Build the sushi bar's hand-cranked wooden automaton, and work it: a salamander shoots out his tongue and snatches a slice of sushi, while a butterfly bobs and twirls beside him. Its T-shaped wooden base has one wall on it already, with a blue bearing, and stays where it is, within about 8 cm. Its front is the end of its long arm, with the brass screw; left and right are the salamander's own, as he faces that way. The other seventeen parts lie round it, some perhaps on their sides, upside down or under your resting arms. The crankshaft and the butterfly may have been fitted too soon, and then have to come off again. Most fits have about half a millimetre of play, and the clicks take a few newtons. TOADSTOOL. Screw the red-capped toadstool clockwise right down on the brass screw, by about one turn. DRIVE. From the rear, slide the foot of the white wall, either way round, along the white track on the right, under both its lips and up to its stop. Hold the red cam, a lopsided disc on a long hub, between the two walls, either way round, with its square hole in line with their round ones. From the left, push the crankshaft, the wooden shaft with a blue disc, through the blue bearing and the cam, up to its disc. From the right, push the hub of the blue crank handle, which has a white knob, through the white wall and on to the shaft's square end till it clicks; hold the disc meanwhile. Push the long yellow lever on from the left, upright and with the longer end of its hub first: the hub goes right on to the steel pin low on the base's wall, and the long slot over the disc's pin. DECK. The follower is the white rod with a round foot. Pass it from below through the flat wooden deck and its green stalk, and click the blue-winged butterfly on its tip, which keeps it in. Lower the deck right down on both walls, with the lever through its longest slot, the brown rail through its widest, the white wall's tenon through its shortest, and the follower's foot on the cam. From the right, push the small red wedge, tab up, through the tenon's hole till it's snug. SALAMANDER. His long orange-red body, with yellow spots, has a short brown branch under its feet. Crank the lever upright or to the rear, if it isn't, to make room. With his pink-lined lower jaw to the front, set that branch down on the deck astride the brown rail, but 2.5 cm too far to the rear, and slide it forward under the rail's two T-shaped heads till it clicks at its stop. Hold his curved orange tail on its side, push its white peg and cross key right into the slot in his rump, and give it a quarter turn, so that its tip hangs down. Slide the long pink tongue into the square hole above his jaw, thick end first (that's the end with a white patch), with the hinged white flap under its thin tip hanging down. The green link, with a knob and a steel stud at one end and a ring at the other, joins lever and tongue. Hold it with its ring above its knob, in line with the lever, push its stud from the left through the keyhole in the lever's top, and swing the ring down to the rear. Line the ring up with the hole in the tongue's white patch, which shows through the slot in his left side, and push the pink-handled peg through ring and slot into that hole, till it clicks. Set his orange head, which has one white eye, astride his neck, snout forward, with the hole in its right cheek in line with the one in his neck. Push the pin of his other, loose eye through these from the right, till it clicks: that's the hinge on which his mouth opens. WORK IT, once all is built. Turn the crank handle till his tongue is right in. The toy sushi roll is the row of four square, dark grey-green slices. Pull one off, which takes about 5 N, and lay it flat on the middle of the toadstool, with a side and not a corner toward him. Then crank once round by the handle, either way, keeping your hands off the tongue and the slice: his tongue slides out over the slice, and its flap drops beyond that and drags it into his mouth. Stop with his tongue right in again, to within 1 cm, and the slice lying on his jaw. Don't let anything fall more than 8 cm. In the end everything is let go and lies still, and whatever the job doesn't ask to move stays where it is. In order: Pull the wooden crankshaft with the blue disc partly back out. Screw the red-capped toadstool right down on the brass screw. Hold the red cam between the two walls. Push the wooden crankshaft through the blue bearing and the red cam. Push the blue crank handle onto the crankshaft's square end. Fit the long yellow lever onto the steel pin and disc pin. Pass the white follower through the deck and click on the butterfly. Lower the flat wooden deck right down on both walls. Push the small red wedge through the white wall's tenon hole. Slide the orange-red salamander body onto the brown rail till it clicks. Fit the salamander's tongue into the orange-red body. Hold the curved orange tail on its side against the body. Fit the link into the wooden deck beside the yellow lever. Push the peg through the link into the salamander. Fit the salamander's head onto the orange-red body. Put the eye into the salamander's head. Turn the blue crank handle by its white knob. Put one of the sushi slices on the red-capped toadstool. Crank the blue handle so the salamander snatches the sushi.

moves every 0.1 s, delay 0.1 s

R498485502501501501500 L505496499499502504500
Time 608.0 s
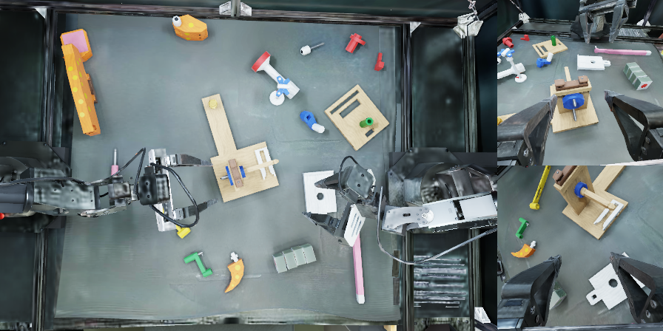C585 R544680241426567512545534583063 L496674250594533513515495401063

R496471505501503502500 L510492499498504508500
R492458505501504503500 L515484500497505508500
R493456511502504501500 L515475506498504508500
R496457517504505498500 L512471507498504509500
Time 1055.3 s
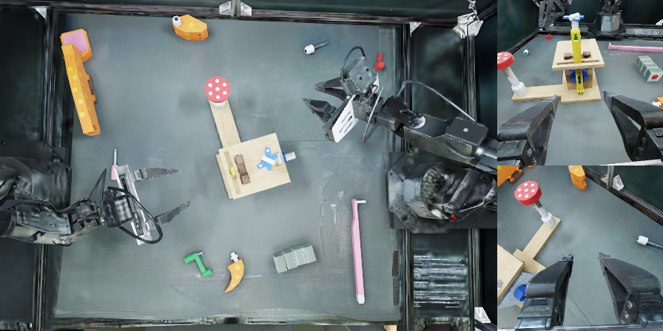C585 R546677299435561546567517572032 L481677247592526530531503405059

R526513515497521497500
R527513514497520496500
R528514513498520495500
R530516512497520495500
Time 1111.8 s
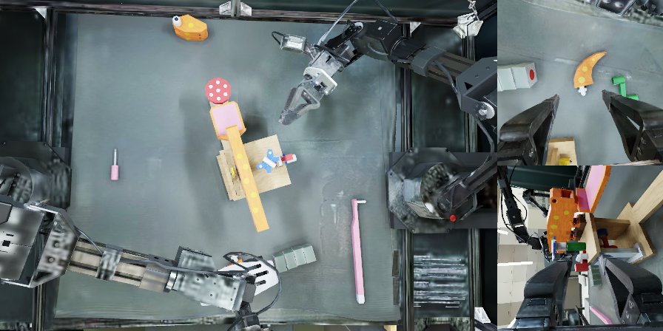C585 R530673279434521428500596527034 L509694200507599484404502471057

R522498474519490500500 L496506499
R521500471519488499500 L496506499
R520504468518487499500 L496505500
R518505464517485499500 L496504499
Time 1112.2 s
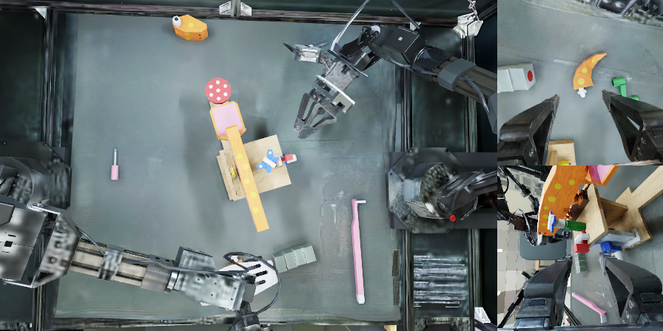C585 R538672271442538428495587549034 L509694200506599484404501471057

R517508463516484499500 L497504499
R517509464516483500500 L498502499
R517510465515482500500 L499502500
R517511466514482500500
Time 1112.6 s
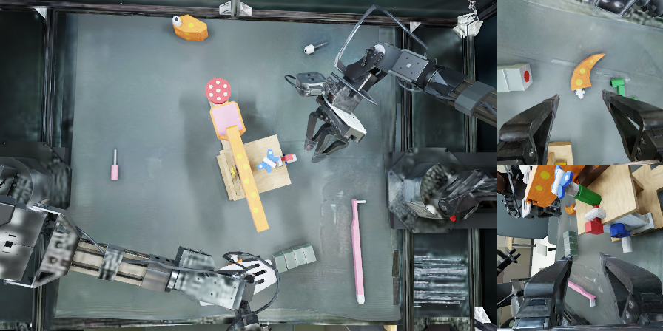C585 R544674260456553427483575564034 L508695200505599484405500470057

R517511467513482500500
R517511468513481501500
R517512469512481501500
R517512470512481501500
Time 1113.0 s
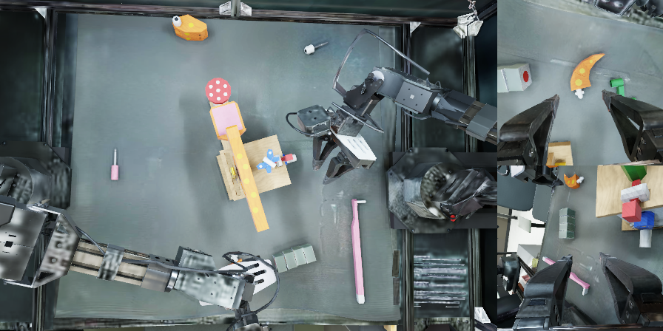C585 R550676250471564429467563570034 L508695200505599484405500470057

R518512472511480501500
R518512473511480501500
R519513474511480502500
R519512475510479502500
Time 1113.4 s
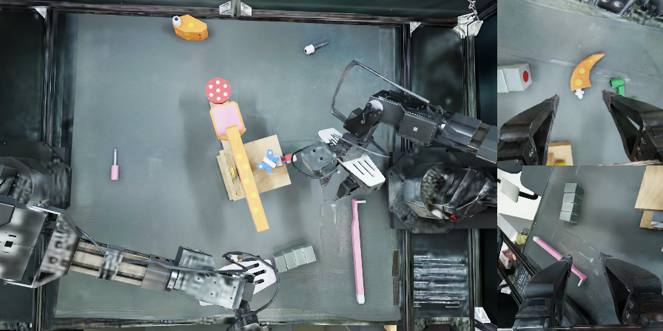C585 R556679242484574434448551569034 L508695200505599484405500470057

R518512478510479502500
R518512479510480502500
R518512481510480503500
R519512482509479503500
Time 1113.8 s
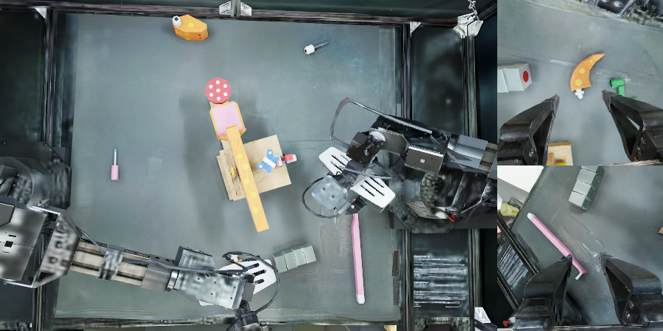C585 R562681235496581442430539560034 L508695200505599484405500470057

R519512484509479503500
R519512485509480503500
R518512487509480504500
R518512487509479504500
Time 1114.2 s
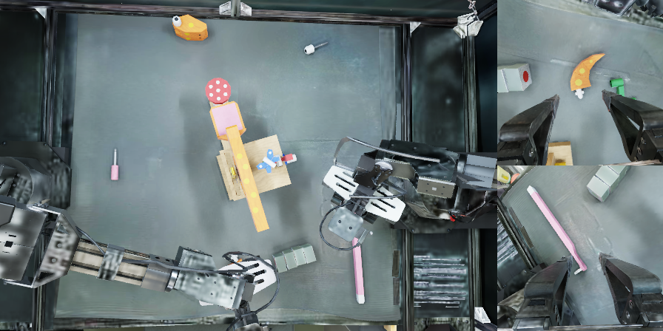C585 R568684231503588452415528545034 L508695200505599484405500470057

R517512489509479504500
R516512490509479504500
R515512491508479505500
R515512492508479505500
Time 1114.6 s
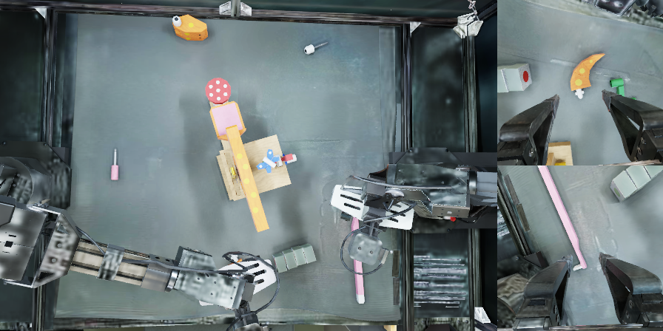C585 R573686228506593463404516525034 L508695200505599484405500470057

R515513493508479505500
R514514493508479505500
R511516493506485503500
R508516495503491501500
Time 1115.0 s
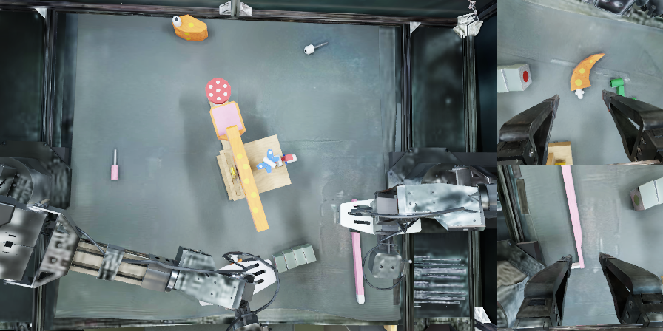C585 R576689226506596472400507503034 L508695200505599484405500470057

R506515496502495499500
R506514496501496499500
R506515496501496498500
R506515496502496498500
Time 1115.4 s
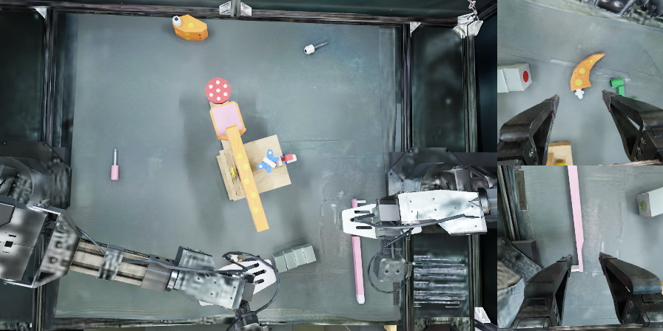C585 R577692225504596474400504499034 L508695200505599484405500470057

R506514496502496498500
R506511497501497498500
R505509499501498497500
R505508499501499497500
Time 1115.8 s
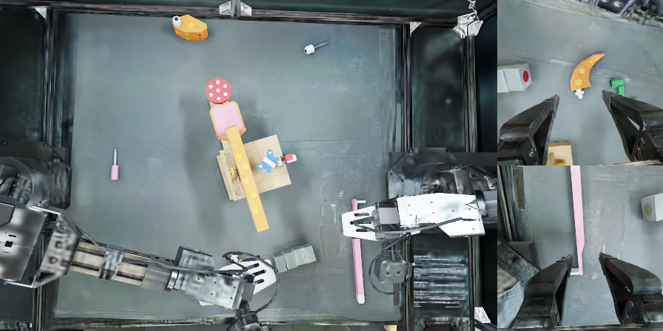C585 R577694224504597475400503497034 L508695200505599484405500470057

R504507499500499497500
R505507499500499497500
R505507499501499496500
R503505499
R502503499
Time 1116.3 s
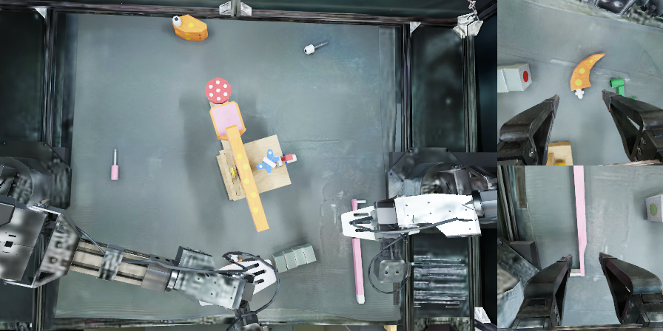C585 R579695224507597475400506495034 L508695200505599484405500470057

hold
hold
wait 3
R501511497499500503500 L500511498
R501519495499500505500 L500520497
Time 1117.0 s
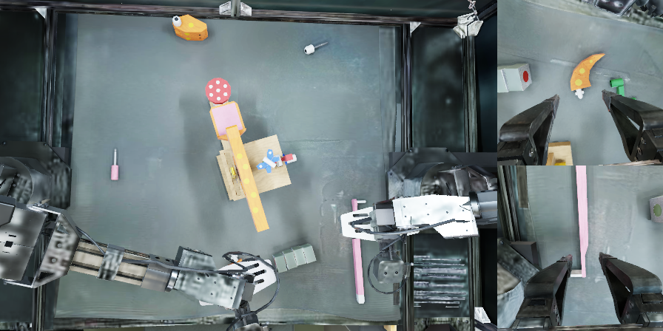C585 R579696224506597476400505496034 L508696200505599484405500470057

R502519495499500505500 L500520496500500501500
R502517495 L500519495
R502516496 L499517495
R501514496 L500515495
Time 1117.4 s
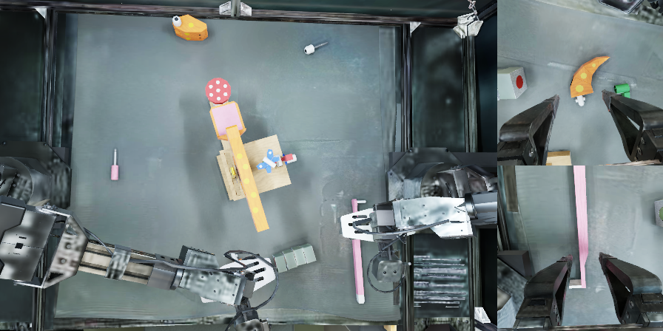C585 R579703222502597475400501496034 L508702200505599484405500469057

R502512497 L499514496
R502510497 L499511496
R502509498 L499510496
R501508498 L499510497
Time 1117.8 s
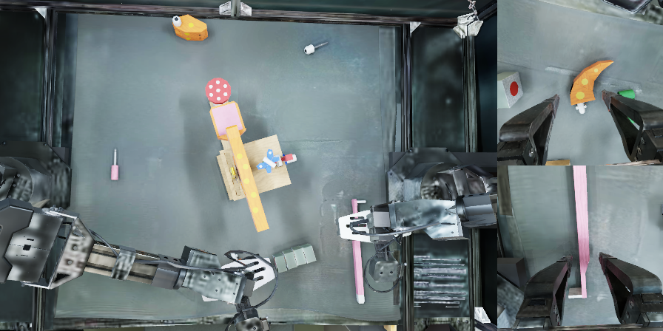C585 R579706221502597475400501496034 L509706199505599484405500469057

R502509498 L499510496
R502508498 L499509497
R501505499 L498506497
R502502501 L498504497
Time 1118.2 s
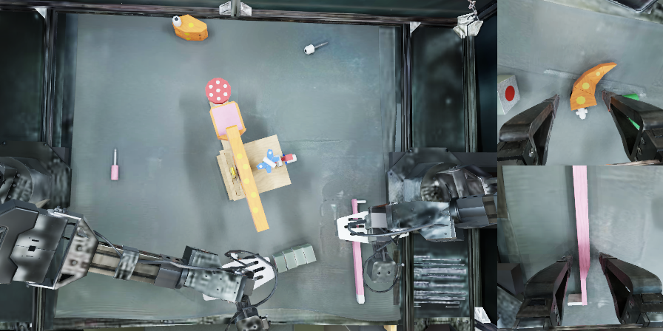C585 R579708221502597475400501496034 L509708198505599484405500469057

R502501500 L499503498
R502501501 L499502498
R502501501 L499501499
hold
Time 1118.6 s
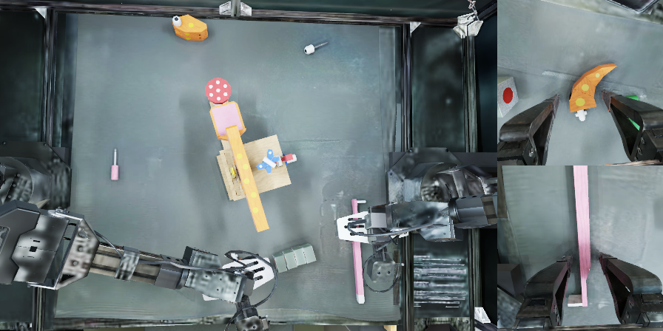C585 R579709221502597475400501496034 L508709198505599484405499469057

hold
hold
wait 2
R500500500500500501466 L500500499500501500460
R499499500500500501466 L501500500500500500460
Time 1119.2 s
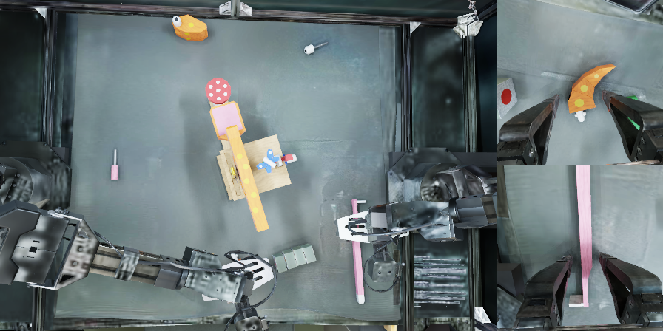C585 R580709221502597475400501496019 L508709198504599484405499470044

R500499500500500500481 L501500500500500500460
R499499500500500500488 L500500501500500500468
R499500500500500500488 L500500500500500500468
R499499500500500501488 L500500499500500500468
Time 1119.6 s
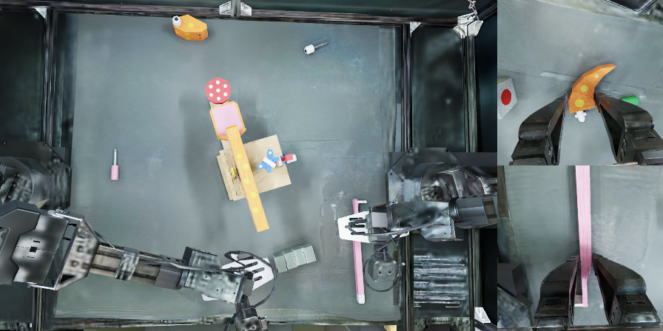C585 R580709221502597475400501496013 L508709198504599484405499470033

R499491500 L500492501
R499482500 L500483500
R500478499 L501475500
R497475499 L504467500
R496474499 L506462499499499496490
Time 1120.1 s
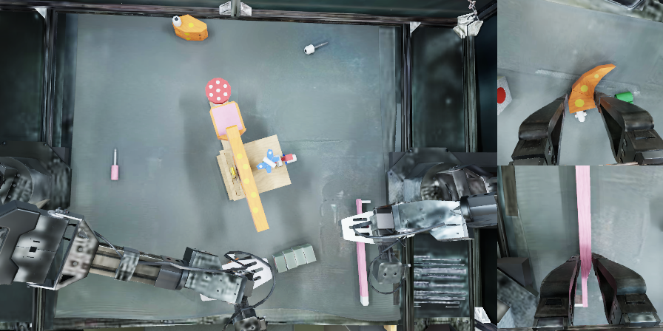C585 R580703221502597475400501495013 L506707198500599485404496471033

R496474499 L507459499499498496490
R497483499 L507468498499499496490
R496491499 L506476498499499496490
R496496499 L506482498499499496490
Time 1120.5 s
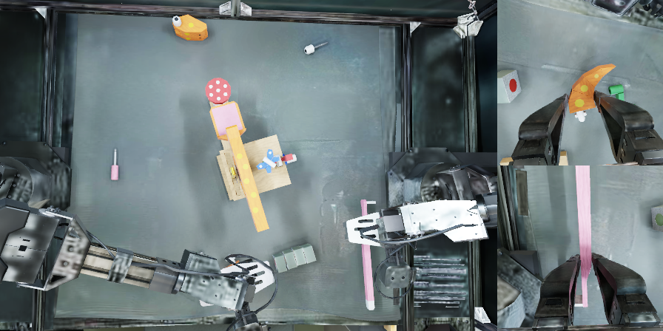C585 R580697221502597475400501495013 L507701198501599485405496470033

R496497499 L506483498499499496490
R496497499 L506483499499500496490
R496497499 L506483499499500496490
R497498499 L505487499499500497490
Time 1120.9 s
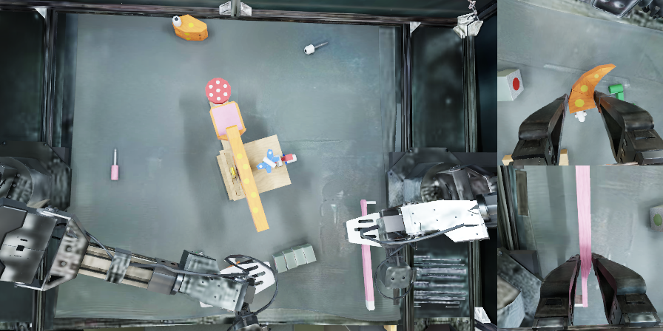C585 R580697221502597475400500495013 L507698198503599485405498470033

R498499499 L503492499
R498499499 L501497500
hold
hold
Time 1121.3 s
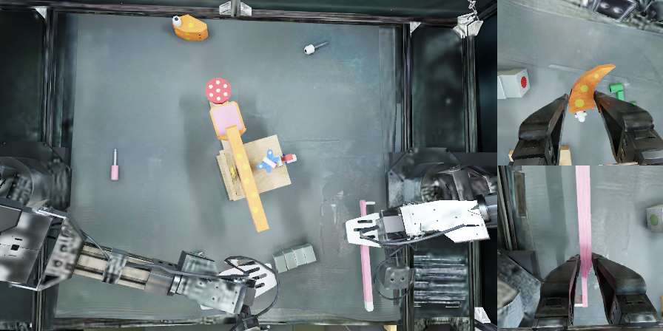C585 R579696221501597475400500495013 L508697198504599484405499470033

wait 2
L514482507500503500490
L528462514500506500490
L531454525501508502490
L529456535501508503490
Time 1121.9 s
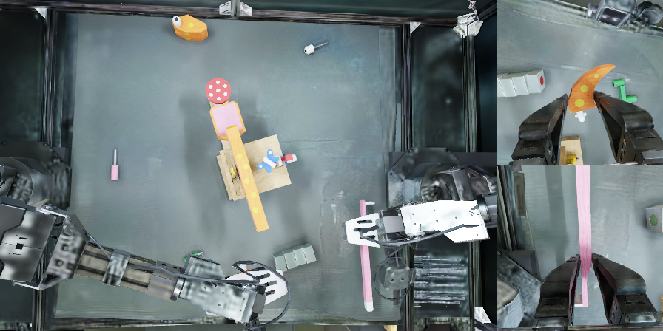C585 R579696221501597475400500495013 L515683200505598483403501477033

L521459539501507503490
L513461539501507503490
L506472531501505502490
L501483525501503503490
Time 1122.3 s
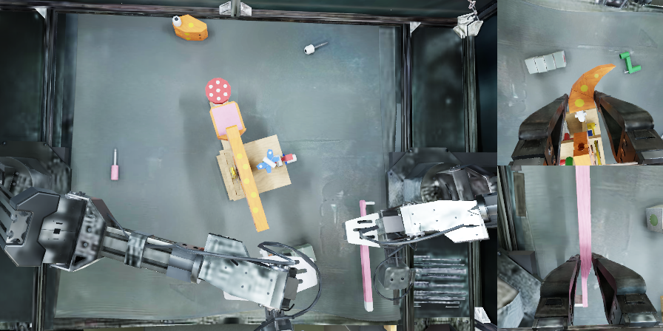C585 R579696221501597475400500495013 L521665211504599484401501486033

L499496514501502503490
L499506507501501503490
L501511504
L501511504
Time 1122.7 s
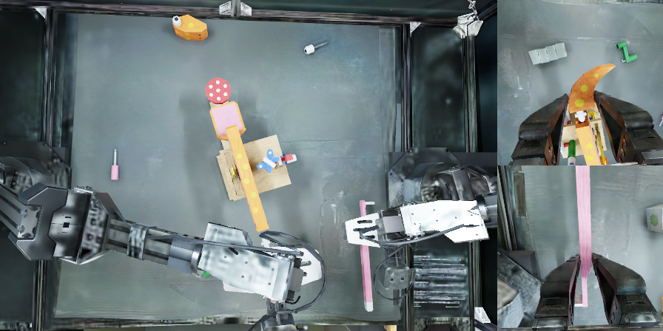C585 R579696221501597475400500495013 L521662214503599484401501487033

L501511504
L501512504
L501509504
L501507504
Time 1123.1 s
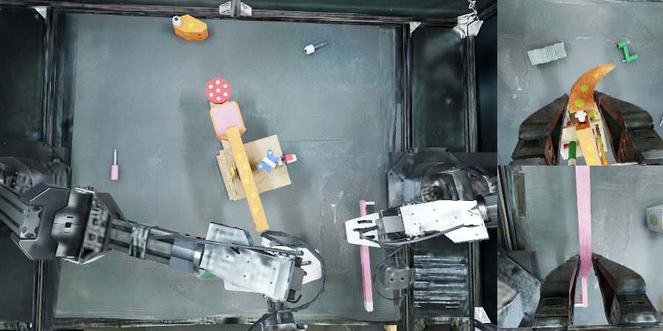C585 R579696221501597475400500495013 L521664214502599484401500488033

L501503503
L500502501
hold
hold
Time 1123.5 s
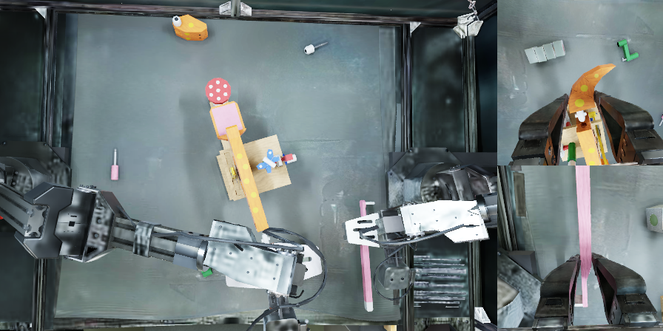C585 R579696221501597475400500495013 L521665215501599485401499488033

hold
L500500502
L499500504
L499500505
L497499506
L497495506
L496492506
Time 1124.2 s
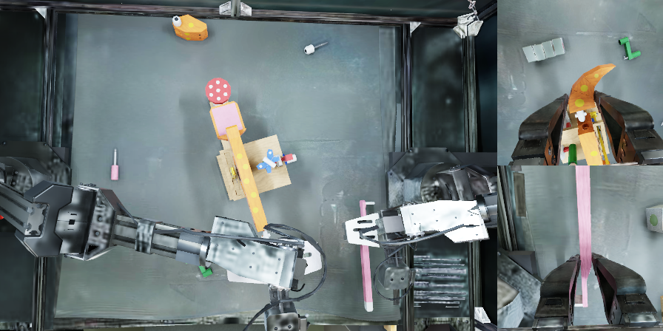C585 R579696221501597475400500495013 L521667217500599485401498488033

L496491505
L496491506
L496490505
L496491505
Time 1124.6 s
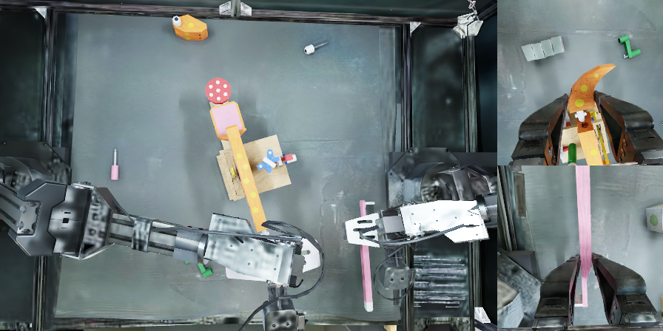C585 R579696221501597475400500495013 L520667217500599484401498489033

L497492506
L498492505
L498492506
L498492505
L498492505
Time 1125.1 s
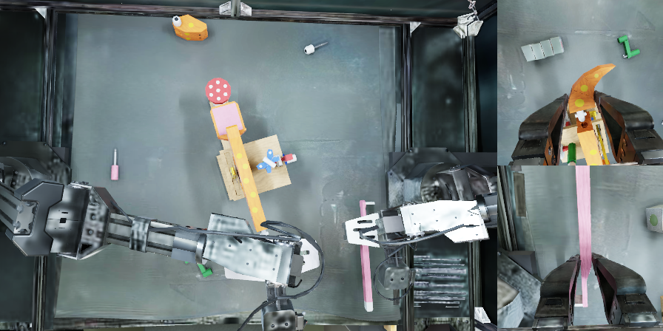C585 R579696221501597475400500495013 L520666217500599484401499489033

L499496505
L500498505
L500498504
L501499505
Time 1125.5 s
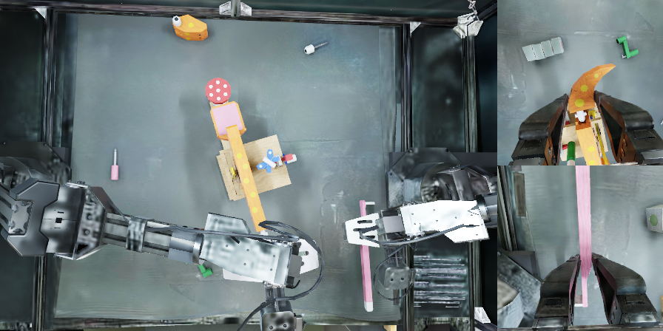C585 R579696221501597475400500495013 L520665217501599484401499489033

L500499504
L500499504
L500499504
L501500503
L500502492
L500502489
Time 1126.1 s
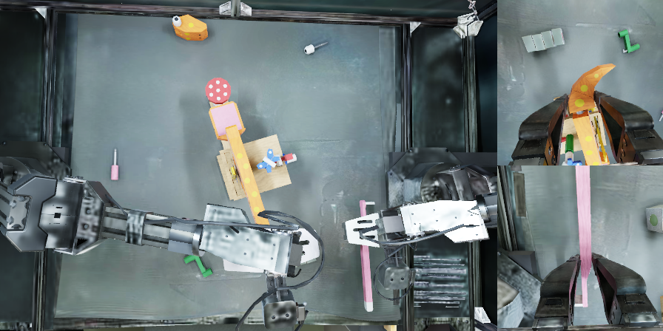C585 R579696221501597475400500495013 L520664221501599485401499486032

L500502489
L500501492
L500500495
L499501498499501500490
L499500501
L498499503
L498499504499500501490
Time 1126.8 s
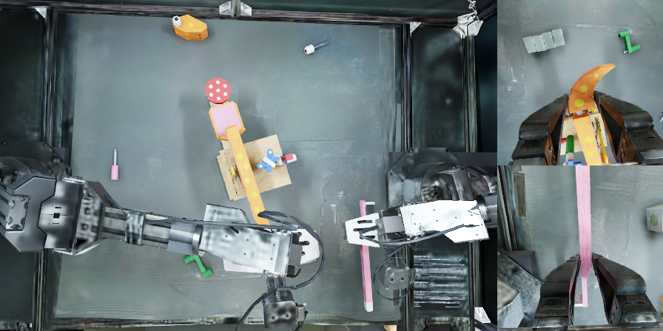C585 R579696221501597475400500495013 L520665221501599485401499487032

L498499507
L498499509
L498498508
L498499506
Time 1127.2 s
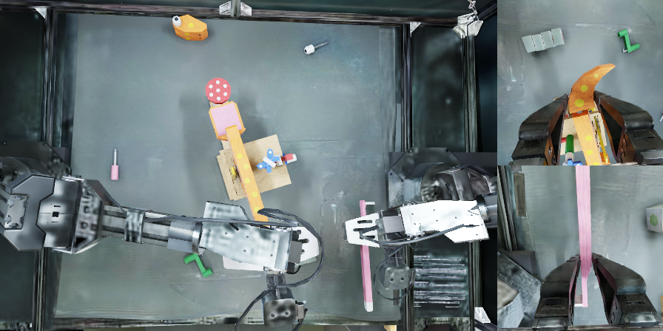C585 R579696221501597475400500495013 L520665222501599484401499486032

L498499504
L499498504
L499499503
L499499503
L499499503
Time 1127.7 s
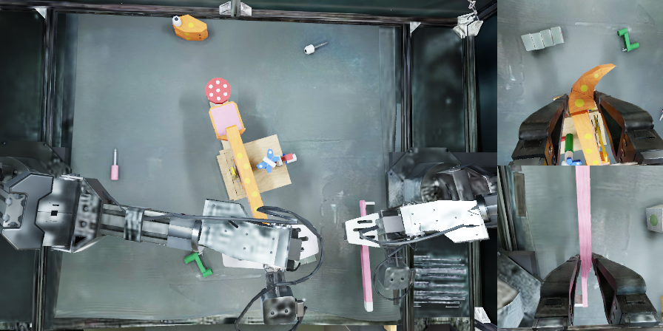C585 R579696221501597475400500495013 L519664223501599484401498486032

L500499503
L500499502
hold
L501499503
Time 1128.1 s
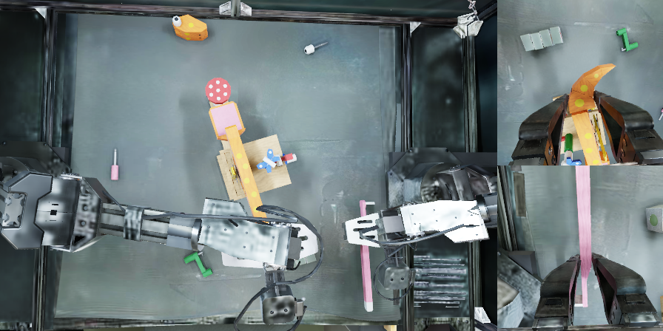C585 R579696221501597475400500495013 L519664223500599483401498487032

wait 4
L501499502
L501500502
hold
L501500500501500497490
L500500500502501494490
L499500500503501492490
L497502501504502492490
L498502501505501491490
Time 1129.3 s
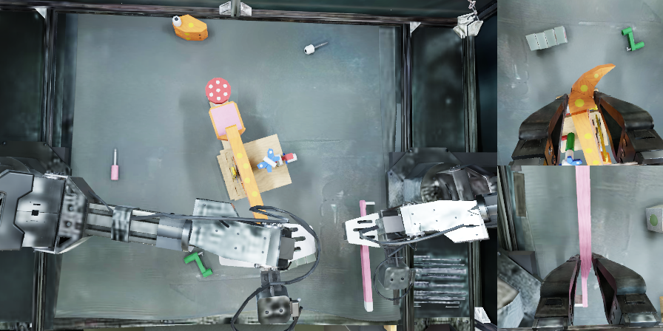C585 R579696221501597475400500495013 L519664223508599485401506487032

L498502500506501489490
L498502500506501488490
L498502500506501487490
L498503500505501487490
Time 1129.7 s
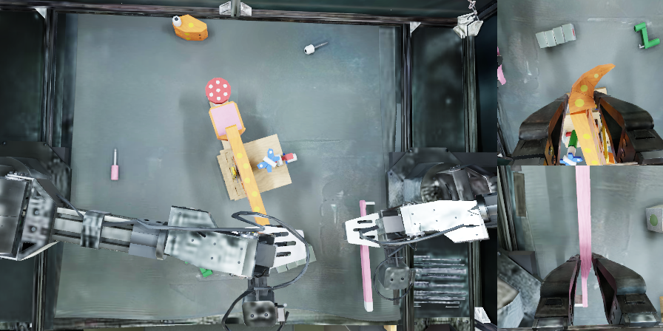C585 R579696221501597475400500495013 L520665223522597490403521489032

L498502500505500486490
L498502500505500486490
L498503500506500487490
L499502500506500487490
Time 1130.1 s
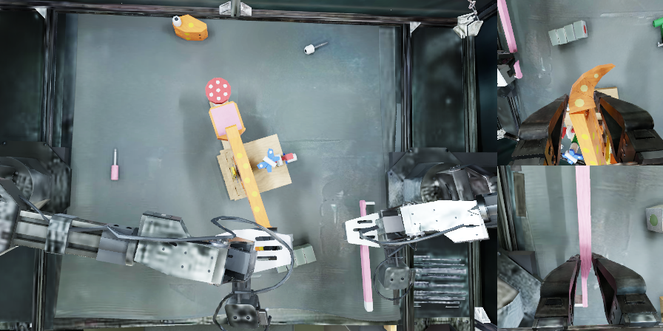C585 R579696221501597475400500495013 L520665223538592495408538490032

L498503499506500487490
L498502500505501486490
L498503500505501487490
L498503499505501487490
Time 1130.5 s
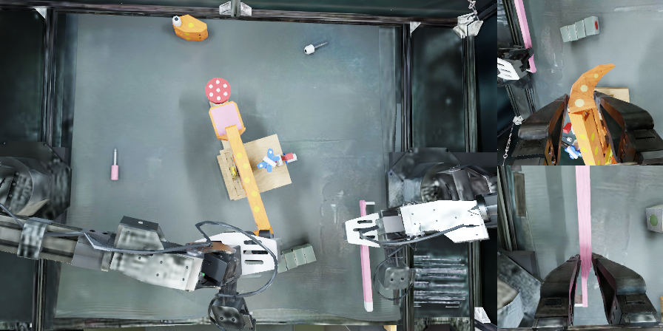C585 R579696221501597475400500495013 L520665223553585500415553492032

L499503499505501487490
L499503499505501489490
L499502500504501491490
L498503499503501493490
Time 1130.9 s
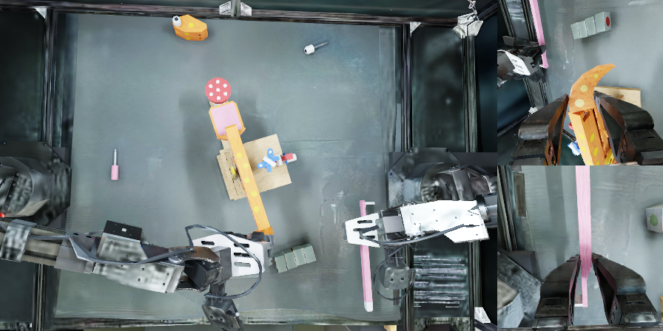C585 R579696221501597475400500495013 L520665223564577504424564495032

L498502500503501493490
L498503499502501495490
L498503500
L498503500
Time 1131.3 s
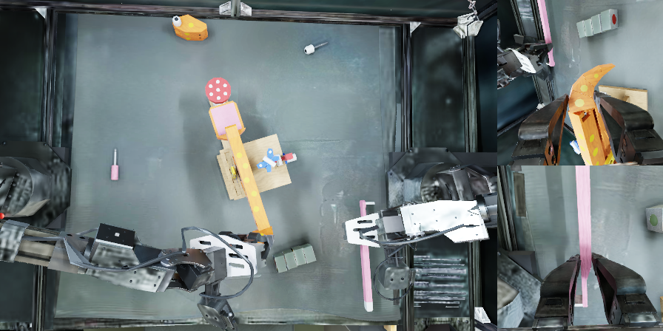C585 R579696221501597475400500495013 L520665223569572506428569496032

L498503499
L498502499
L498502499
L498502499
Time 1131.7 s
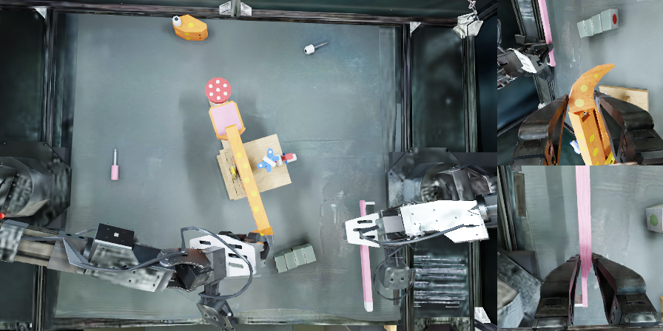C585 R579696221501597475400500495013 L520665223569572506428569497032

L499502499
L499503499
L499502499
L499503499
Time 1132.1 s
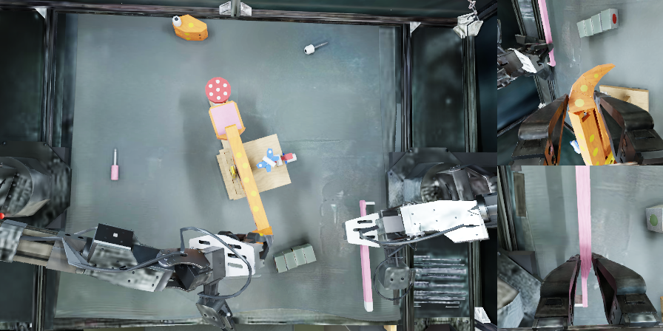C585 R579696221501597475400500495013 L520665223569572506428570497032

L499502500
L499503499
hold
L500502500
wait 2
L500502500
hold
L500501500501500499490
L500501501503500496490
L500501501504500494490
L500502500504501494490
L499501500503501494490
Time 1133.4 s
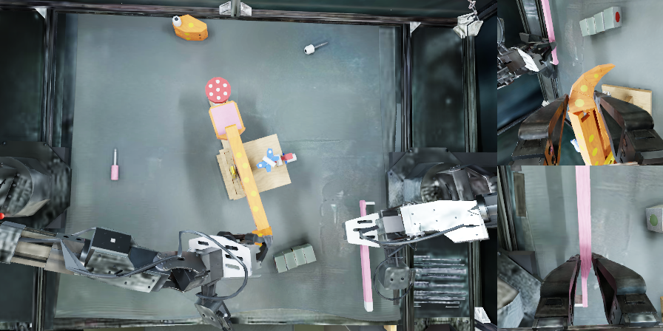C585 R579696221501597475400500495013 L520665223573568508432574498032

L500501501503501494490
L500501500503501494490
L500501500503501494490
L500500501503501494490
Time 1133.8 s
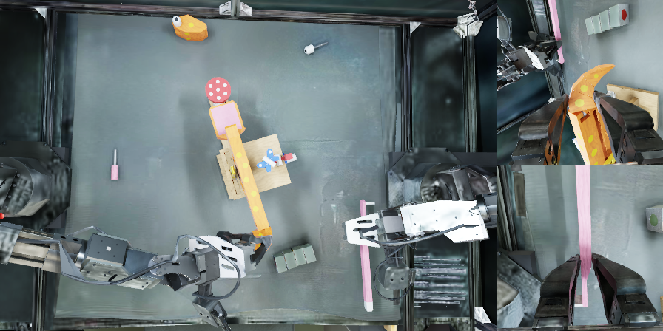C585 R579696221501597475400500495013 L520665223578561509438579500032

L500501501504501494490
L500500500503501494490
L499502500503501494490
L500501501503501494490
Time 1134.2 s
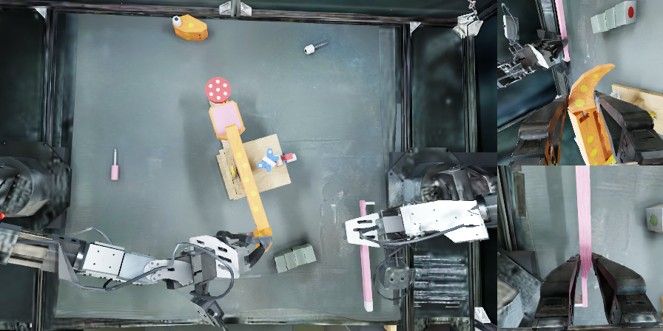C585 R579696221501597475400500495013 L520665223583555511445583502032

L499502501504501495490
L500502501504501495490
L500501500503500494490
L500502501504500494490
